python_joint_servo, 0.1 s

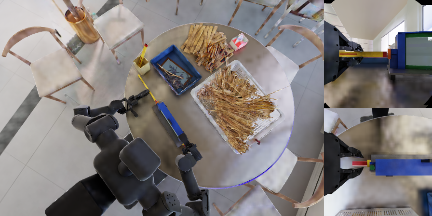R joints -27 -43 63 -128 49 77 89, 317 -142 99, 1 11 -99, 100 -9 0, 37. L joints 28 39 -13 -83 -54 1 47, 353 371 74, 99 -11 0, 0 0 -100, 21. Camera 182 -24 1450, 13 16 -98, 78 -62 0
right.servo_j([-0.463, -0.744, 1.107, -2.240, 0.851, 1.343, 1.559])
right.gripper.move(0.037)
left.servo_j([0.489, 0.686, -0.236, -1.442, -0.935, 0.024, 0.817])
left.gripper.move(0.021)

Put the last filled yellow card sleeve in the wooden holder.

right.servo_j([-0.476, -0.757, 1.115, -2.254, 0.862, 1.356, 1.582])
right.gripper.move(0.038)
left.servo_j([0.486, 0.689, -0.227, -1.434, -0.929, 0.024, 0.820])
left.gripper.move(0.000)
